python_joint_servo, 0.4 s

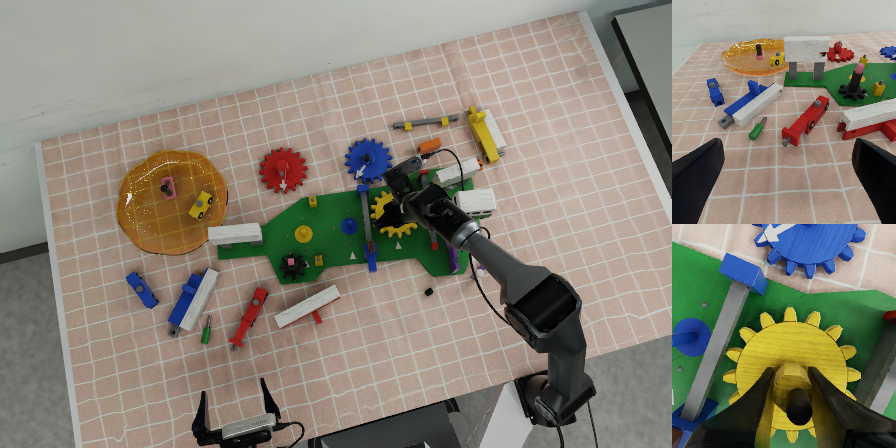R joints 24 122 -91 -3 47 10, 446 -122 56, 25 7 -97, 24 -97 -1, 24. L joints -2 -1 2 -1 24 2, 174 290 131, 92 -4 -38, -7 -100 -5, 101. Camera 167 97 1180, 25 -7 -97, -27 -96 0
right.servo_j([0.414, 2.123, -1.585, -0.054, 0.823, 0.181])
right.gripper.move(0.024)
left.servo_j([-0.042, -0.024, 0.027, -0.011, 0.426, 0.031])
left.gripper.move(0.101)

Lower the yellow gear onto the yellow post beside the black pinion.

right.servo_j([0.412, 2.098, -1.586, -0.049, 0.835, 0.174])
right.gripper.move(0.000)
